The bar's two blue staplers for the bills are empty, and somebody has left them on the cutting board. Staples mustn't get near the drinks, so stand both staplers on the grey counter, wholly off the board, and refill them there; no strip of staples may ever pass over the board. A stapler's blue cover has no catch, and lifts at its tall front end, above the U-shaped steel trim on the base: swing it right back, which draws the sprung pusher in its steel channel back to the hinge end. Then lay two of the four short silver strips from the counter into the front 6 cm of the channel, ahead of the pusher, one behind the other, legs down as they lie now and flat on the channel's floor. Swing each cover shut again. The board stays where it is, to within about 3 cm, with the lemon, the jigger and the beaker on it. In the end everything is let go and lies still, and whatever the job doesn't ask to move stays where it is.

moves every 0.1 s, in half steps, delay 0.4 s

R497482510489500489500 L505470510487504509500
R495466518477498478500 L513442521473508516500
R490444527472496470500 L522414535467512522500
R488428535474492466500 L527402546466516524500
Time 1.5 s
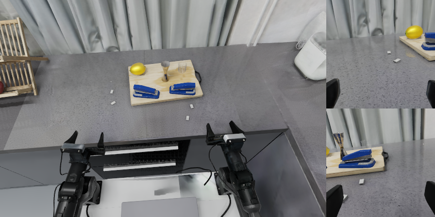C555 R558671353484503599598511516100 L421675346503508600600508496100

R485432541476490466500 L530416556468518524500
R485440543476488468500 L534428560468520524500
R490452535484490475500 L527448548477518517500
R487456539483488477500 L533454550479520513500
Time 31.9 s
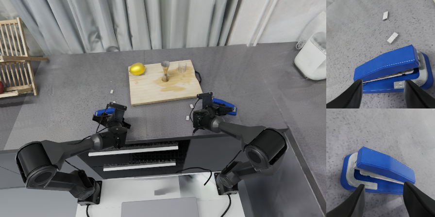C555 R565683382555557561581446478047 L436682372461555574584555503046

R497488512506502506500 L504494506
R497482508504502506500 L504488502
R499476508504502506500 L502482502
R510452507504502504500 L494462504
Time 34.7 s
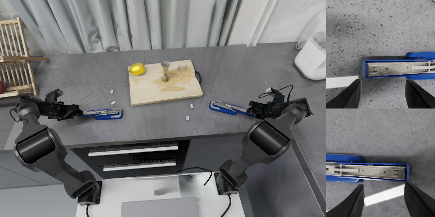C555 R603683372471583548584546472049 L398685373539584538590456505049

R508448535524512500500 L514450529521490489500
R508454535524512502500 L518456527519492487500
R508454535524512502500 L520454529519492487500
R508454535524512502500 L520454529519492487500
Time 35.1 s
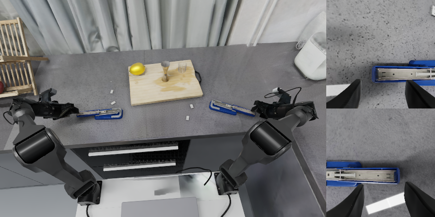C555 R607678372476582552584544470049 L394680374534583544591459508049

R506458534522510501500 L518460527517492487500
R506468530518510501500 L517468523515494487500
R504476524514508501500 L515478519511496489500
R503486516510506503500 L511484513509498493500
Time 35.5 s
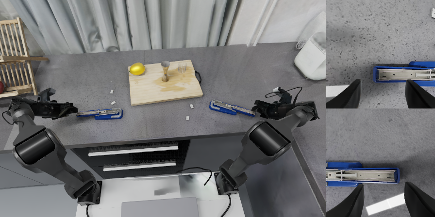C555 R607677373477581554584545470049 L394679375534582546591459508049

R501492510506504502500 L506492506504498494500
R502496506 L504496504
hold
hold
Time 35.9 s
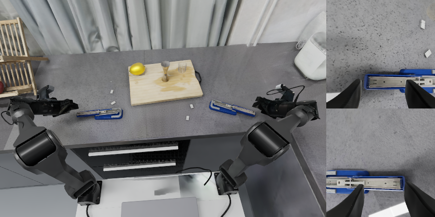C555 R607673376478577560583547470049 L396675378536578551589454508049

hold
hold
R470506498492498497500 L517502517495506508500
R440510498484496495500 L536504534491510515500
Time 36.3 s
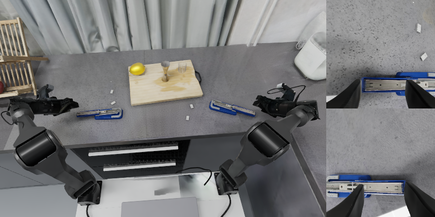C555 R608673376479576561582548470049 L396675378536577552588453508049

R416516495476494494500 L545506549488512523500
R434520492478496497500 L525510542491506521500
R437522490478496495495 L517514551494502526493
R433524490478494493495 L516516561496502530493
R423526489475492488500 L523516574498504534500
R445522490481494491500 L510510563502500530500
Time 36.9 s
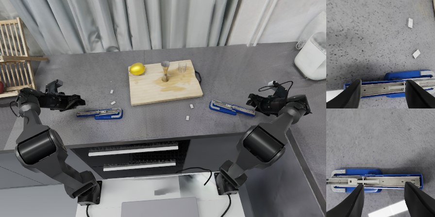C555 R597673377478581554584544469049 L405674382537582543591458502049

R447522490483496487500 L512510567504498530495
R440524492483494483500 L515510573506500534495
R430526491481492481500 L525512584507502539500
R454522493485494483500 L511506571510500533500
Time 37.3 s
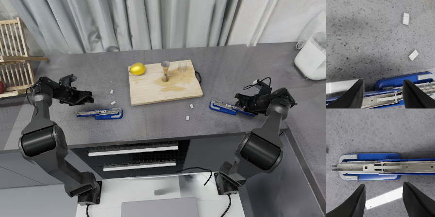C555 R584674376478587544587538468045 L412677388531589534595467499043

R456520495487494481493 L513504575514500533500
R448522497487494477493 L519502581516502535500
R436522498488492473500 L528504590515504539500
R460518501493494478500 L517496577518502533500
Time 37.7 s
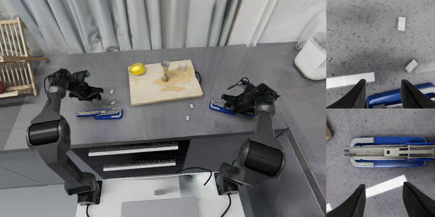C555 R572676376481592535590531469045 L419680395521594527598479497038

R464516506498494476500 L517498575518502533492
R455516509498492472500 L521498580518504535492
R441518512498490468500 L528500590520506537500
R463514516502494474500 L517494575520504531500
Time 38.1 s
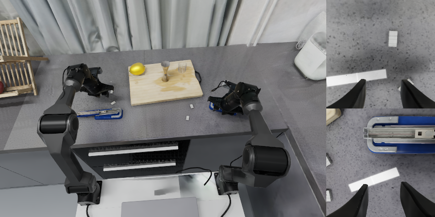C555 R560678374487595527593521471039 L426684403509597524600492494038

R463514514504494474494 L500482556523502522500
R455514513504492470494 L487470543523502516500
R445514514504490468500 L481464539525502514500
R463510516506492472500 L481464539525504514500
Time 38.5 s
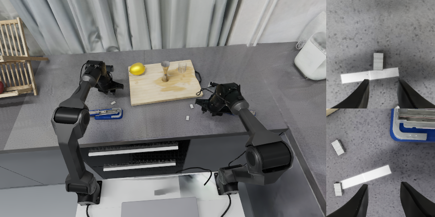C555 R548680373494597524596512474039 L433689410497598521600505492031

R471508516510494475500 L482466537523504514500
R477506519512494477500 L484466537523504512500
R481504519514494477500 L486468535521504509500
R487502519513492479500 L490472529520502507500
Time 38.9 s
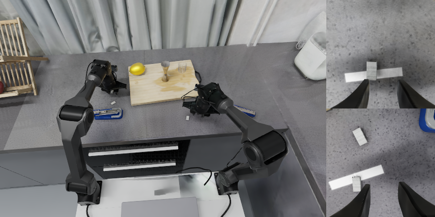C555 R537683372501598522597504477034 L433690411495598521600506493031

R495500520513492479500 L495478520514502505500
R499500522513494481500 L497486512508502503500
R503498522513494481500 L500494506
R503498522511494483500
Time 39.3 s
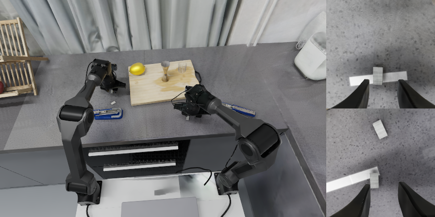C555 R530684372506597524598499478034 L431688414491596527599511492031

R503496522511492483500
R503496522513492483500
R509496523513494483500
R515494523513494483500
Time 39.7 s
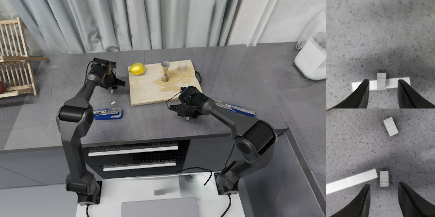C555 R527685372509596525598497478034 L431686416490595530599512492031

R519492523511494485500
R521492521511494485500
R521492521511494485500
R521494521511494485500
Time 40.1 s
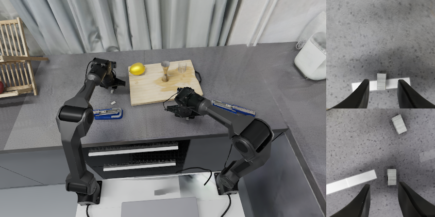C555 R524686372510596526598496479034 L431686416491595530599513492031

R519494519511494487500
R515494515509496491500
R511496511504496494500
R508498507
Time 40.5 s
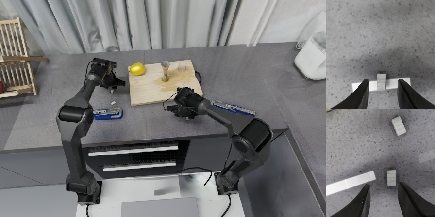C555 R525685373512596527598494480034 L431686416491595530599513491031

R504500502
hold
hold
hold
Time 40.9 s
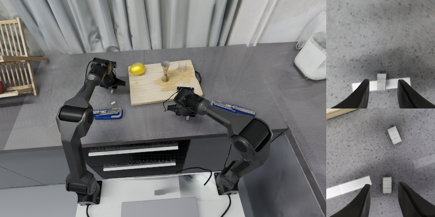C555 R526685374515594530598491481034 L431686416491595530599513491031

R504512496498504498500 L496512498500498500500
R507522492496506496500 L494522496
R507520492496506496500 L494522494
R504522494498504496500 L494524494
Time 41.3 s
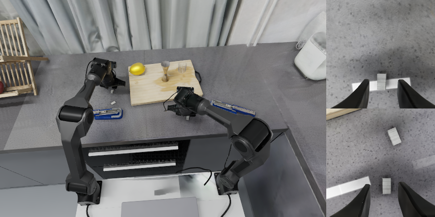C555 R527685374515594530598490482034 L431686416491595530599513491031

R502522496 L494520496
R502524498 L494518496
R500524498 L494518496
R500524498 L494518498
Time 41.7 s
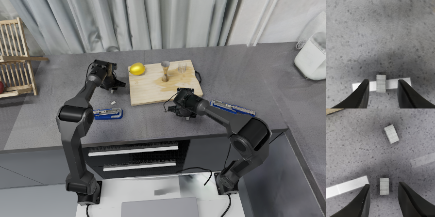C555 R528687374518594529597488480034 L431689415490595530599513491031

R500522498 L492520497
R500520498 L492518495
R500514498 L492516495
R500508498 L494512496
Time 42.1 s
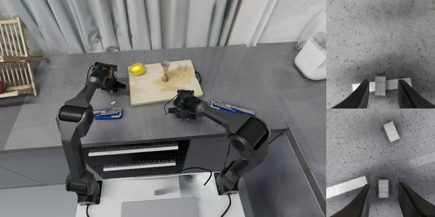C555 R528690374518594529597487480034 L431691416491595531599513491031

R500508498 L494510496
R500508498 L494510494
R500508498 L494510494
R500506496 L494510494
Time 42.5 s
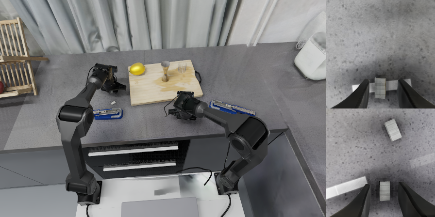C555 R528691374518594529597488480034 L430693416491595531599513491031

R500506496 L494510494
R500506498 L496508494
R500506498498500500466 L496508494498498500469
R500506498498500500466 L496508494498498500469
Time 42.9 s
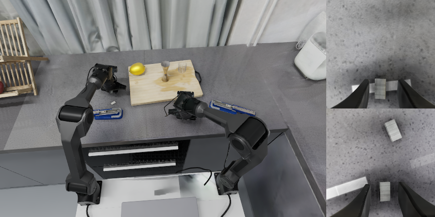C555 R528691374518594530597488480034 L430693416491594532599513491031

R502504496498502500482 L498506496498498500485
R504502496498502500489 L498506498498498500490
R504502496498502500489 L498504498498500500490
R504504496498502498489 L498504498498500500490
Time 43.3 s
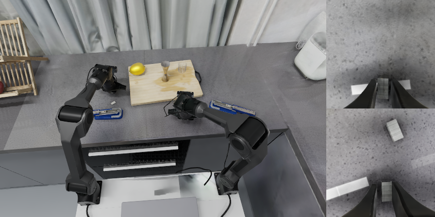C555 R528692374517594530597489480012 L430693415491594532599512492011

R504502496 L498504498
R504502496 L498504498
R504502496 L498504498
R502502496 L498504498
R502502498 L498504498
L498504498
L500504498
L500504498
R504476500496496500490 L500476494498504502490
